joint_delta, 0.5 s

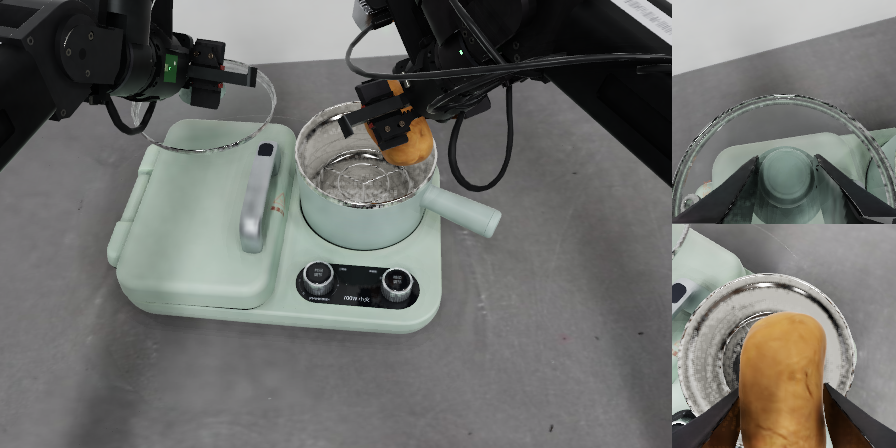R joints 25 118 124 -60 0 3, 483 -83 211, 49 20 -85, 38 -92 0, 44. L joints -19 120 118 -38 1 0, 563 117 217, 70 -24 -67, -32 -95 0, 30. Camera 73 16 607, 59 -5 -81, -9 -100 0

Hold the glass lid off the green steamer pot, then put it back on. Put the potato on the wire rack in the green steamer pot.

R501549575482486482456 L500494508507500502470
